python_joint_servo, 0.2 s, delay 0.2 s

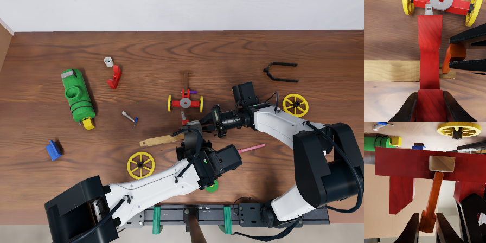R joints 15 105 51 -17 -74 107, 269 -15 131, -15 95 -26, -98 -17 -6, 12. L joints -65 96 61 -45 -38 -74, 224 5 119, 63 14 -76, 20 -98 -1, 20. Camera 56 27 794, 34 0 -94, 0 -100 0
right.servo_j([0.269, 1.826, 0.888, -0.290, -1.290, 1.869])
right.gripper.move(0.012)
left.servo_j([-1.130, 1.675, 1.057, -0.778, -0.666, -1.291])
left.gripper.move(0.020)

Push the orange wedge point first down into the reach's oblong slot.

right.servo_j([0.277, 1.819, 0.889, -0.291, -1.281, 1.890])
right.gripper.move(0.000)
left.gripper.move(0.005)
